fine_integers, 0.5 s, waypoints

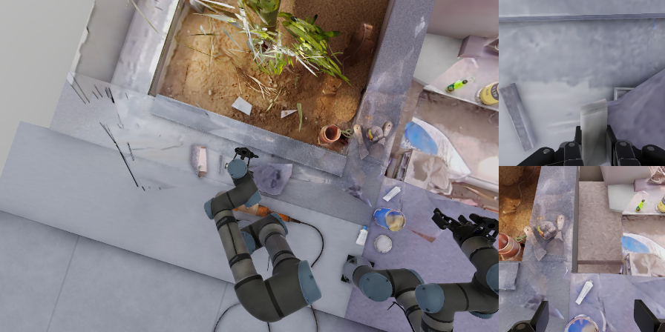R 379 -360 425, 50 1 -87, 2 -100 0, 87. L 310 416 75, 0 1 -100, -3 -100 -1, 27. Camera 282 353 1422, 5 2 -100, 30 -95 0
37862,-36036,42503,-30313,-312,-8080,8701,30968,41598,7509,-31361,428,40,2724

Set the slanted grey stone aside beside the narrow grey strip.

37862,-36036,42504,-30313,-312,-8080,8760,30718,45906,6146,-31357,155,32,4
